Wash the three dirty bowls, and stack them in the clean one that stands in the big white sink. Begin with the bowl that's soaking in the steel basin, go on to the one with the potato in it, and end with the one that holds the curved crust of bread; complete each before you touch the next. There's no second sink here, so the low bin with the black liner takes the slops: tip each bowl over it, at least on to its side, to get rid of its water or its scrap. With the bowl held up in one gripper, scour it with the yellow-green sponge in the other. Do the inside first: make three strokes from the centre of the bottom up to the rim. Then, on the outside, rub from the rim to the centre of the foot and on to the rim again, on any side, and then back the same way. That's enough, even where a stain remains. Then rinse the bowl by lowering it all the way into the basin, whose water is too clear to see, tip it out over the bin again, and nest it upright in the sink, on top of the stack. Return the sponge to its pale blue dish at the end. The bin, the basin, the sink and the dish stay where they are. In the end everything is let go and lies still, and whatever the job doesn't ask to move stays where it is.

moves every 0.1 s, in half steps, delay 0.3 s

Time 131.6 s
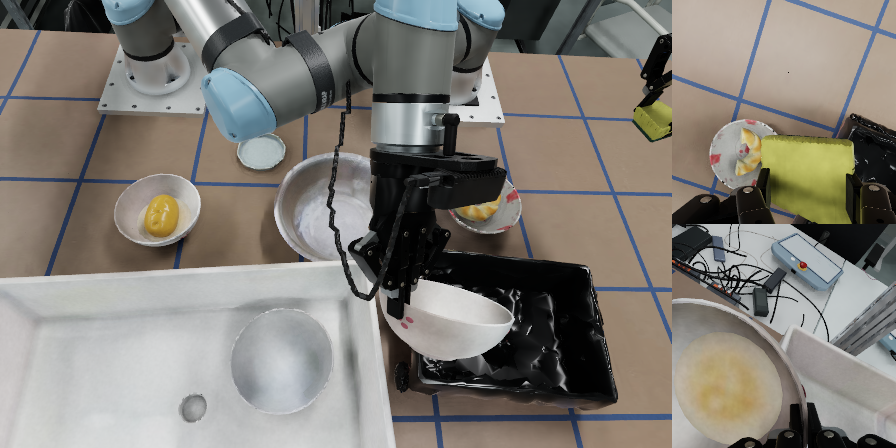C560 R521617285502573431415465461007 L619611356500600500536500407047

R474494516508510496493
R486494510504506498493
R492494506
R496494504
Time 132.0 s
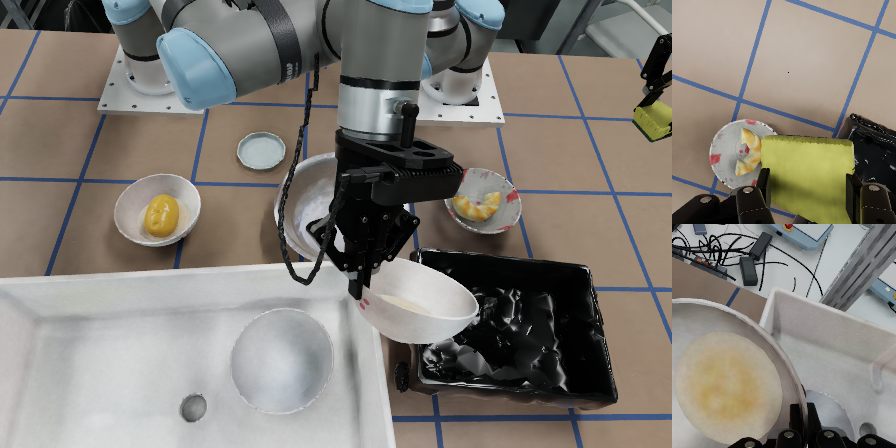C560 R511617290498580440409473467007 L619611356500600500536500407048

R498494502
R498494502
R498494502
R498494502
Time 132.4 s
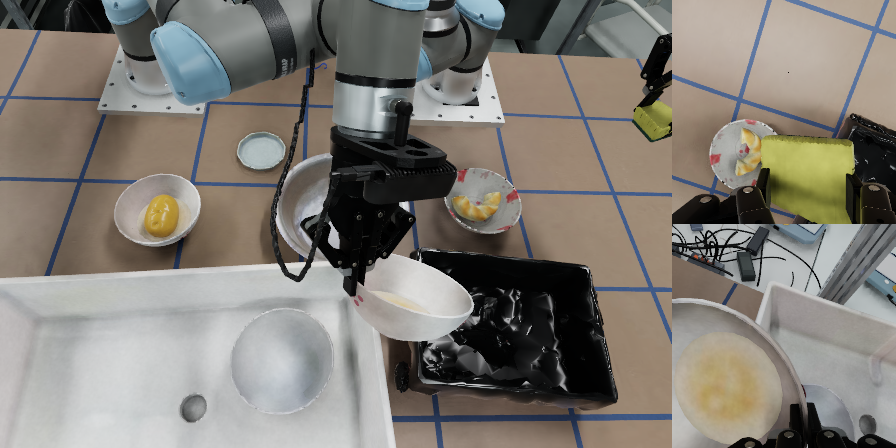C560 R510617291497581441409474469007 L619611356500600500536500407047

R498494500
R498494500
R498494500
R500494500
R500494500
R500494500
R490506494504502498493
R460538482520506492493
R416582467540516484493
R368626459562526473493
R328656460582540461493
R306658472592550451493
R304640484593556445493
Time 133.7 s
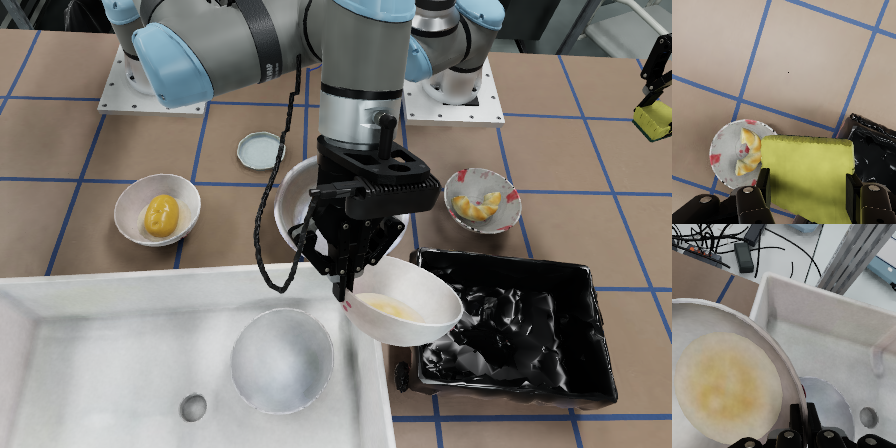C560 R506620289498585447407479470007 L619611356500600500536500407047

R324610496583556447493
R364576501566548455493
R410546503544534470493
R448526503526520482493
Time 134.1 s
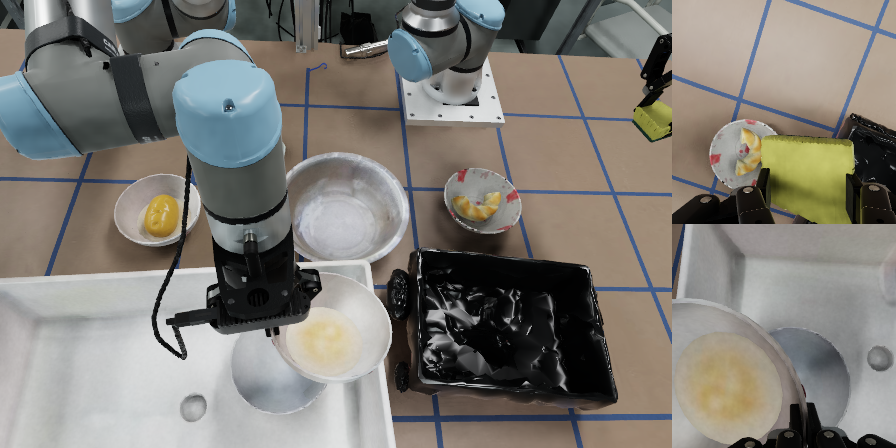C560 R484639285508598480401505485007 L619611356500600500536500407047

R474514502514512490493
R488508500508506496493
R496506500
R500504500
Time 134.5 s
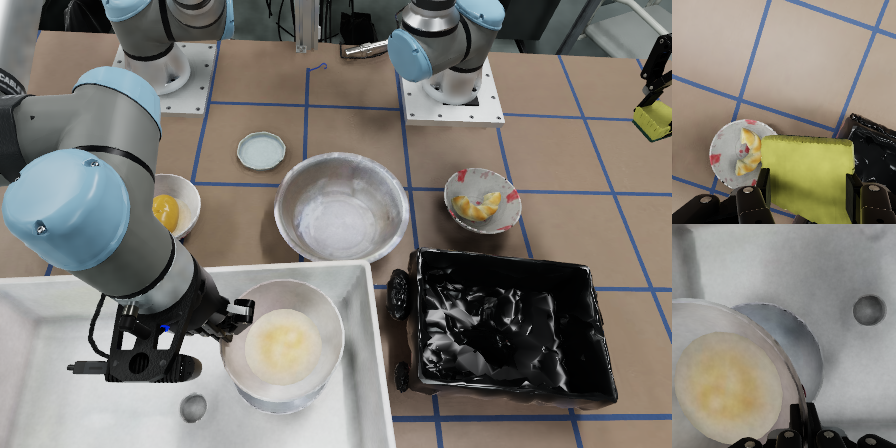C560 R470645285521598499402521503007 L619611356500600500536500407047

R500504500
hold
R502504498
R502504498
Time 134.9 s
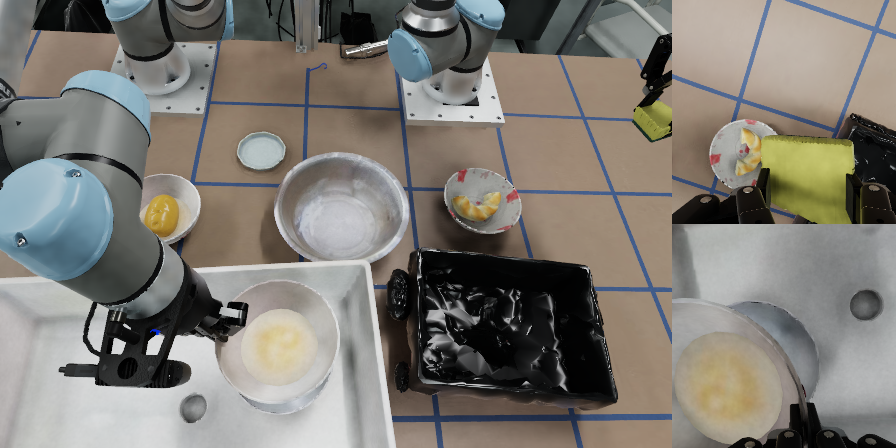C560 R469646286522598501403522506007 L619611356500600500536500407047

R502504498
R502504500
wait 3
R500516500
R500526500
R498538498500498498493
R498538500
R498542500
R498544500
R500546500
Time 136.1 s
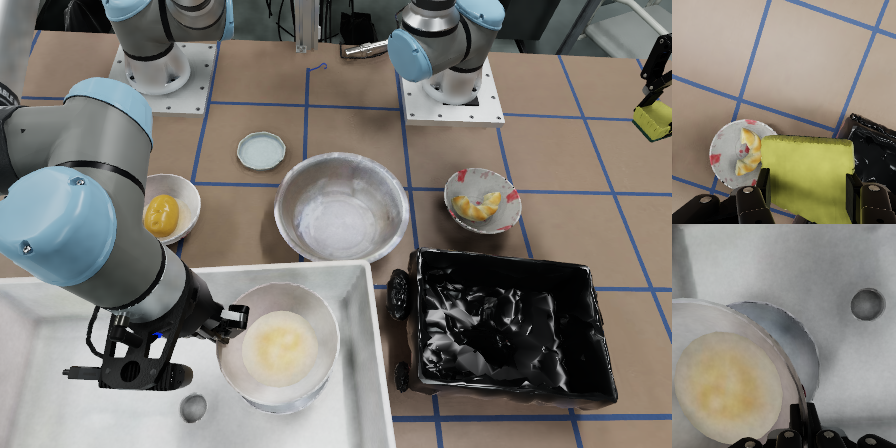C560 R470648285522598501403522506007 L619611356500600500536500407047

R500550500
R500550500
R498546500
R498548500
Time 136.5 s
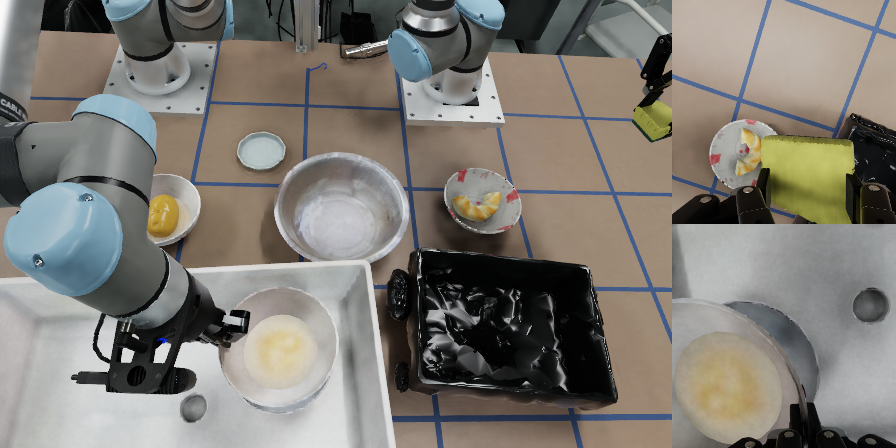C560 R469653285523597501403523505007 L619611356500600500536500407047

R498548500
R498550500
R500550500
R500550500
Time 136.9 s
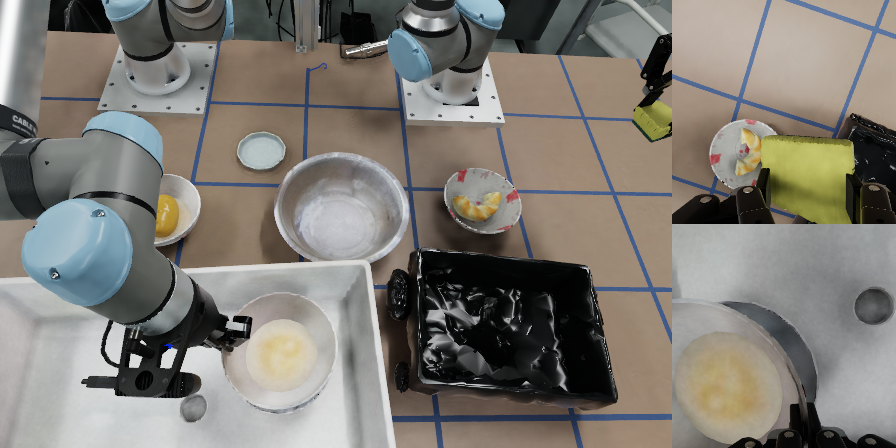C560 R469659285523597501403523505007 L619611356500600500536500407047

R500546500
R500542500
R500536502
R500528502
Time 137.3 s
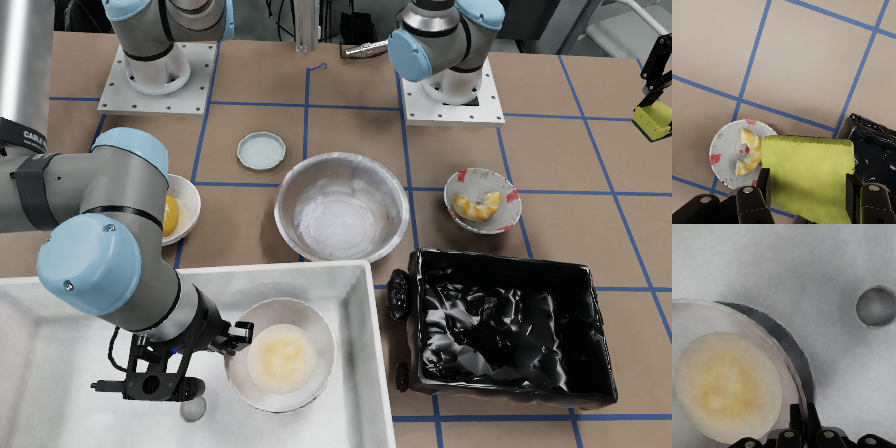C560 R469664285523597501403523505007 L619611356500600500536500407047

R500522502
R500514500500500500521
R500510500500500500521
R500506500500500500521
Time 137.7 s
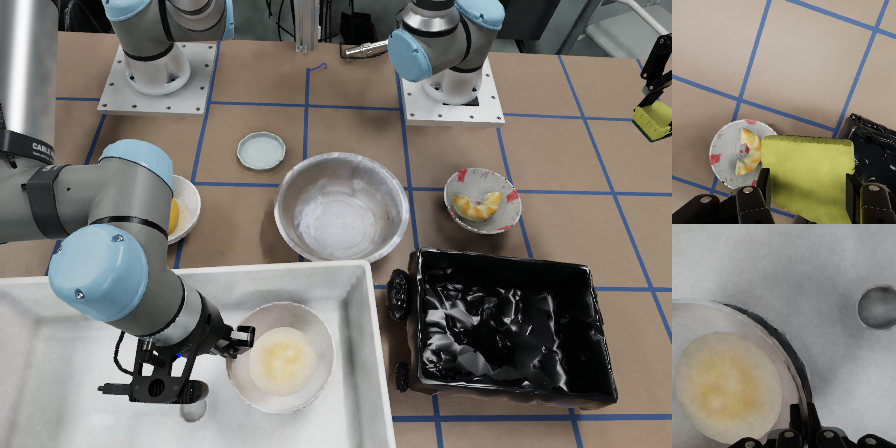C560 R469669285523597501403523505007 L619611356500600500536500407047

R500504500500500500521
R498504502500500500510
R498504502
R498504502
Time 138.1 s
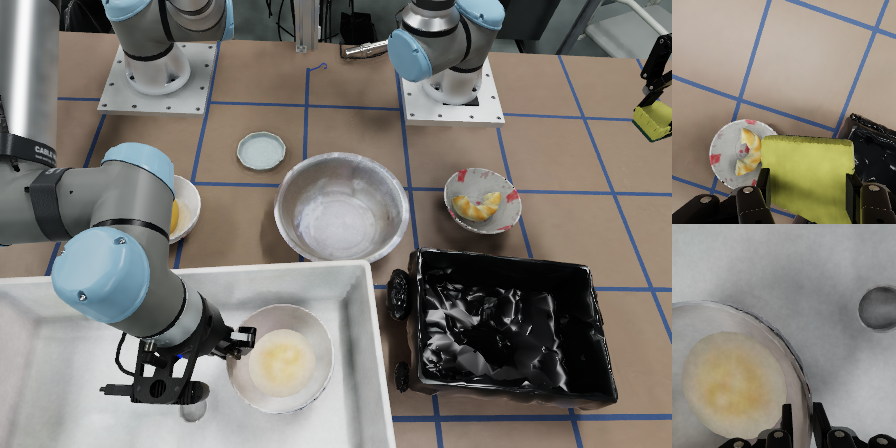C560 R469670285523597501403523505023 L619611356500600500536500407047

hold
hold
hold
hold
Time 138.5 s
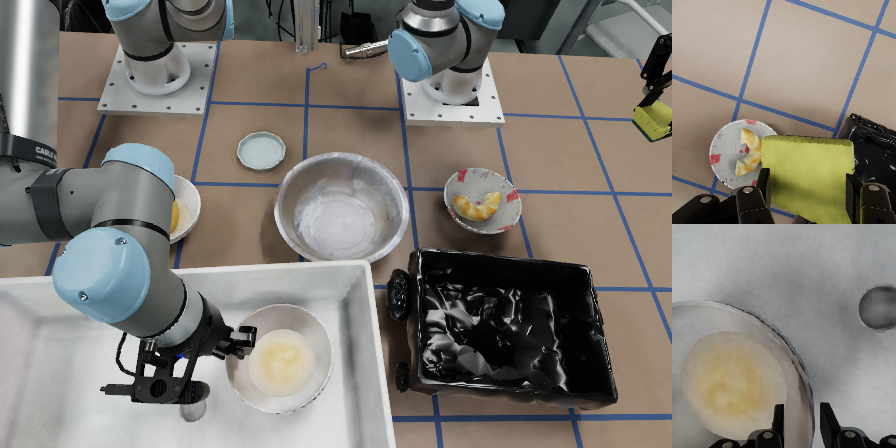C560 R469670285523597501403523505028 L619611356500600500536500407047

hold
R498486500
R496474500
R494464500
R492454498
R490450498
R490448498
R492458498
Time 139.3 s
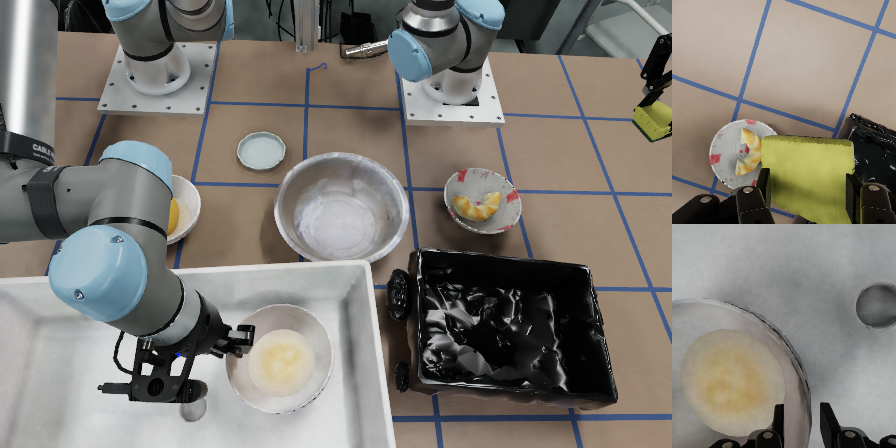C560 R469669286523597501403523505028 L619611356500600500536500407047

R494470498
R496480498
R498488498
R500492498
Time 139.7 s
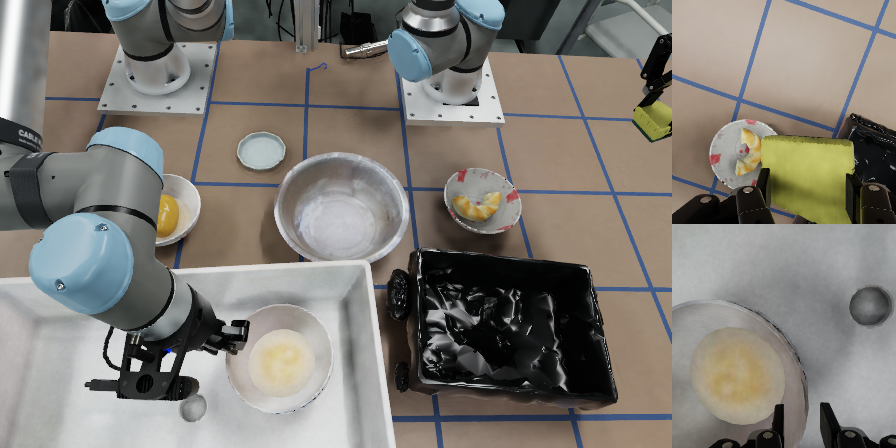C560 R468663286523597501403523505028 L619611356500600500536500407047

R502496498
hold
hold
hold
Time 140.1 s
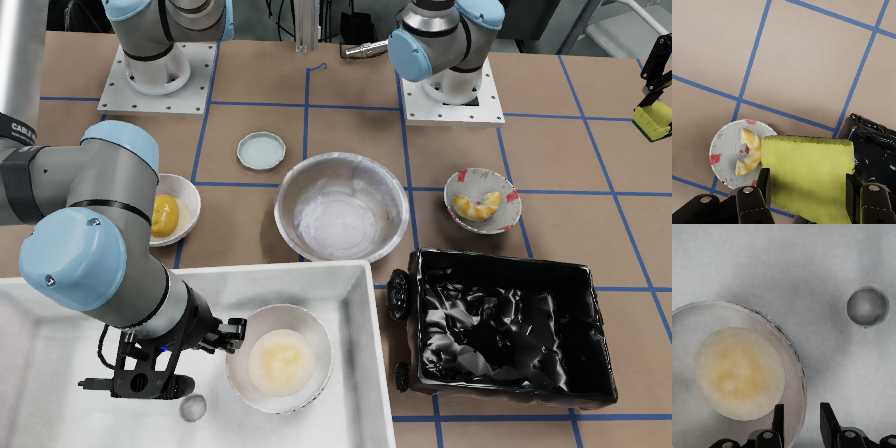C560 R467661285523597501403523505028 L619611356500600500536500407047

hold
R502504502
R502504500
R502504500
R502504502
R500504502
R486496510
R446480535
R395456575500502498500
R343436624500502496500
R310428670500502494500
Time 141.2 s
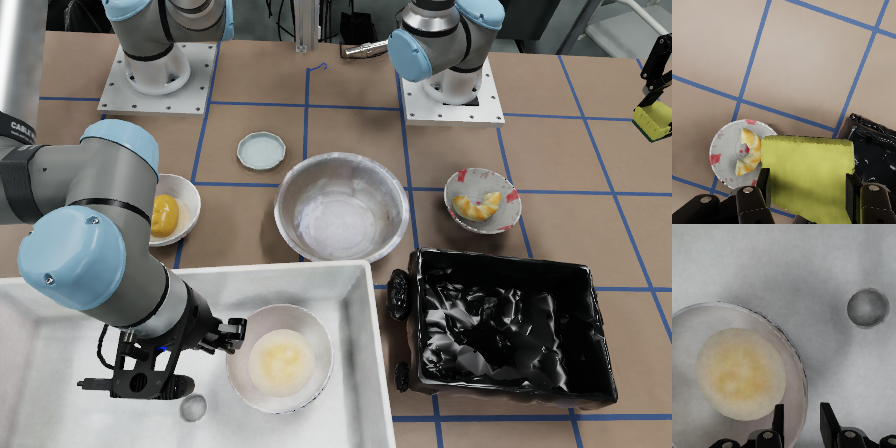C560 R466661286523597501403523505028 L619611356500600500536500407047

R345444646500502494500
R348454671500502494500
R364468683498502494500
R378478685498502494500
